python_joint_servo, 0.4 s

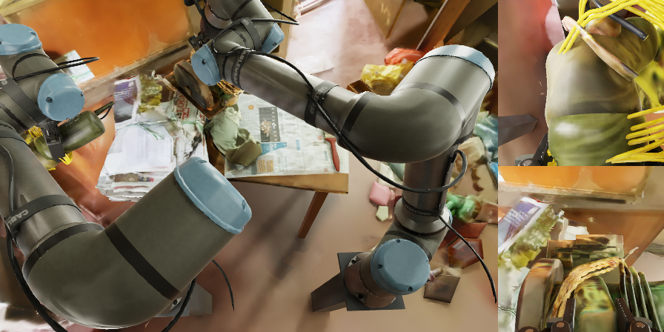R joints -43 -113 -76 -49 87 5, 640 163 333, 42 36 -83, 65 -76 0, 38. L joints -45 -72 -113 -79 107 -73, 308 540 293, -14 29 -95, 88 48 2, 77. Camera -124 36 931, 49 0 -87, -3 -100 -2
right.servo_j([-0.752, -1.967, -1.325, -0.859, 1.523, 0.095])
right.gripper.move(0.038)
left.servo_j([-0.785, -1.254, -1.979, -1.387, 1.863, -1.269])
left.gripper.move(0.077)

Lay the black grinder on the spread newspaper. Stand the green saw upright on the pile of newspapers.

right.servo_j([-0.754, -2.009, -1.253, -0.865, 1.597, -0.018])
right.gripper.move(0.000)
left.servo_j([-0.721, -1.248, -1.969, -1.425, 1.860, -1.282])
left.gripper.move(0.036)
